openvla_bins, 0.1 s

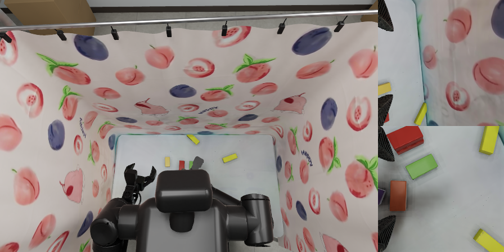R 31 295 1378, 15 10 98, 87 46 -18, 85. L -237 198 1236, 13 -56 82, 99 13 -7, 95. Camera 1448, -2 -34 -94

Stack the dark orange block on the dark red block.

130 129 127 128 129 131 230 128 128 128 128 128 128 255
